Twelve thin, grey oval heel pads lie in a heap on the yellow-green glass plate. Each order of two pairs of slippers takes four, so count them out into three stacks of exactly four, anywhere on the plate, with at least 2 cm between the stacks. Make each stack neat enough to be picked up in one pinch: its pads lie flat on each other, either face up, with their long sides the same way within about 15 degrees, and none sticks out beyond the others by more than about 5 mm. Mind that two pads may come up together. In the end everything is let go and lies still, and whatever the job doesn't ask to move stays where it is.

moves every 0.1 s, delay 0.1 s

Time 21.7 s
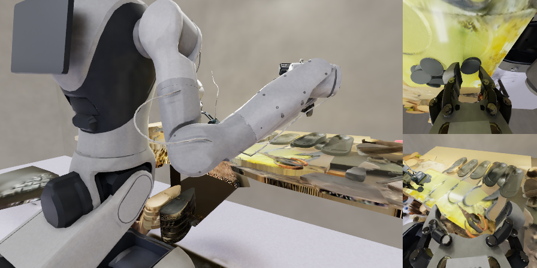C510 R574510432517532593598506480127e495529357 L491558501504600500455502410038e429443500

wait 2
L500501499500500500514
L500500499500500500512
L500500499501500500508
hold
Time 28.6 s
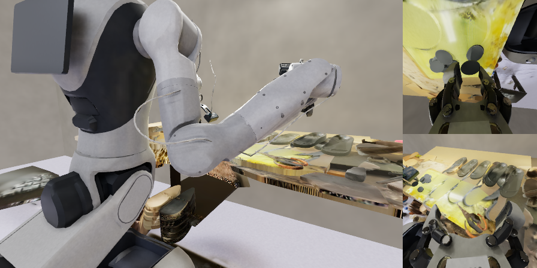C510 R574510432517532593598506480127e495529357 L490551503506599509440511421038e421445507

L502510494503503501490
L501509495502502501490
L501507495502501501490
L501506497502501501490
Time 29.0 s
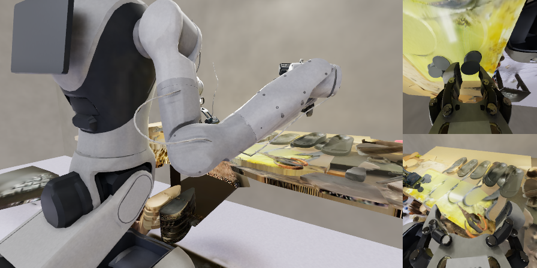C510 R574510432517532593598506480127e495529357 L491554502505599512438513423038e423447505

L501506496
L500506498
L500506499
L501504499
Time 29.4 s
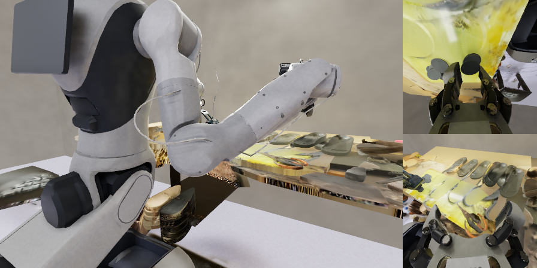C510 R574510432517532593598506480127e495529357 L491556501504599513437513424038e425448505

L501502498
L501501498
L501501498
L501501498
L501501498
hold
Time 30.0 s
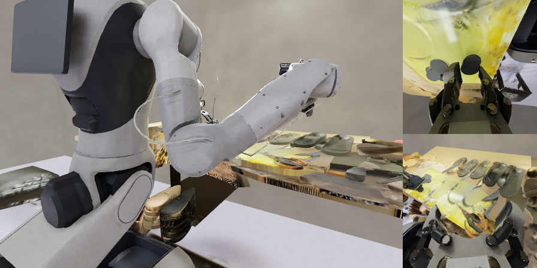C510 R574510432517532593598506480127e495529357 L491557501504599513437513424038e425448504

hold
hold
L500500500500501500514
L500500500500501500512
L499500499500500501508
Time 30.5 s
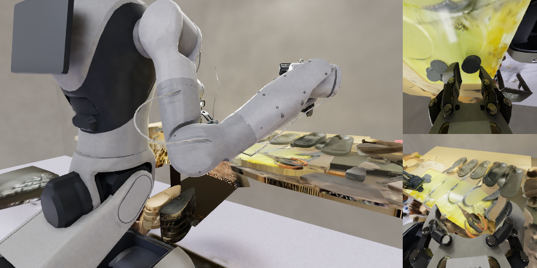C510 R574510432517532593598506480127e495529357 L491557501505599513436513424048e425448504

hold
hold
hold
L502482504503500501500
L504464508505500502500
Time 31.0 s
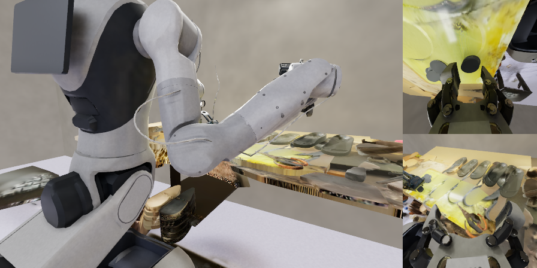C510 R574510432517532593598506480127e495529357 L490555501502599515437513424048e426447503

L513468518507500503500
L516483524507499503500
L514491523506499503500e510510493
L507496513504499502500e504510498
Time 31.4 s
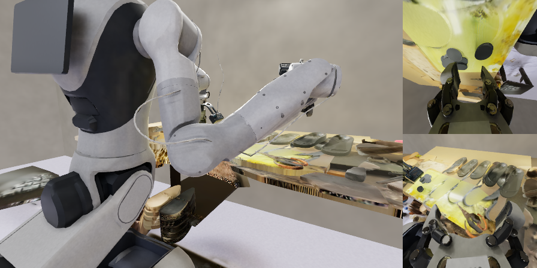C510 R574510432517532593598506480127e495529357 L495546509498597523436517425048e428444501

L508499508502499501500
L508500510503500502500
L507499512503499501500
L505500510502499501500
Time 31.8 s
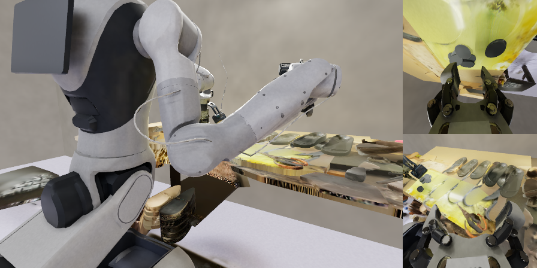C510 R574510432517532593598506480127e495529357 L498545514496596528436519425048e431448499

L504500509502500501500
L504500507502500501500
L503500505
L503500505502500501500
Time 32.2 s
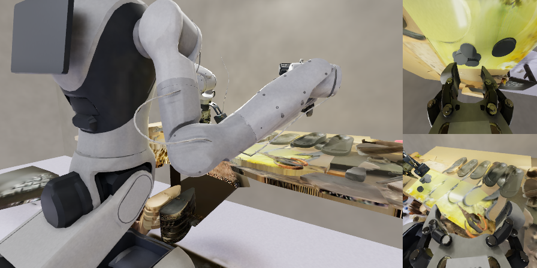C510 R574510432517532593598506480127e495529357 L499545517495595530436520426048e432449498

L502500506e502509498
L502500505502500501500e502509499
L502500501
hold
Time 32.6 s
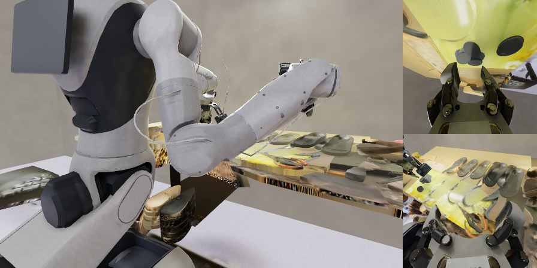C510 R574510432517532593598506480127e495529357 L500545519493594533436521426048e433451497

hold
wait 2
L496502502496496495500
L492505504493492489500
L489504509492490487500
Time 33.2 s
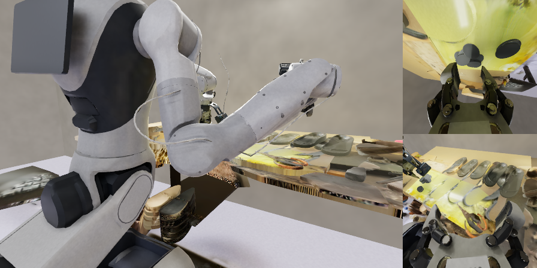C510 R574510432517532593598506480127e495529357 L500546519497596529440521423048e430451499

L489504506492491487500
L490504506492492487500
L489504506492492488500
L489506505492491488500
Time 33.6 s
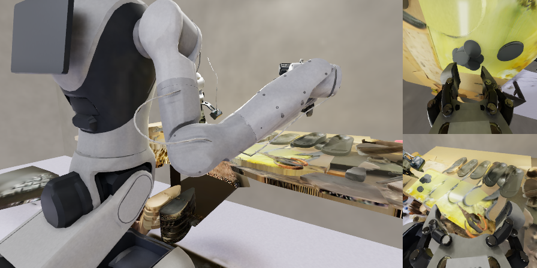C510 R574510432517532593598506480127e495529357 L496547522513597518455522414048e418450509

L490507505492491487500e464512519
L490510505494493490500e471515514
L492512503495495494500
L495511502496497496500
